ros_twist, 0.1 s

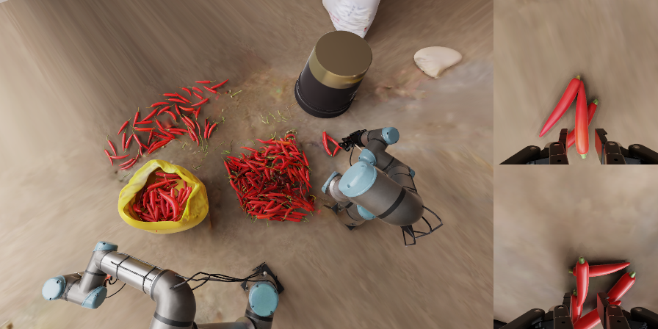R 303 -507 70, 42 8 -91, -19 98 0, 33. L 492 828 65, -2 -6 -100, -95 32 0, 35. Camera 200 232 1328, 24 -19 -95, -61 -79 0

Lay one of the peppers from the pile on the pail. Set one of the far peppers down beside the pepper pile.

right_twist: {linear: {x: 0.020, y: 0.005, z: -0.054}, angular: {x: 0.00, y: 0.00, z: 0.00}}
right_gripper: {position: 0.033}
left_twist: {linear: {x: -0.004, y: -0.009, z: -0.054}, angular: {x: 0.00, y: 0.00, z: 0.00}}
left_gripper: {position: 0.034}
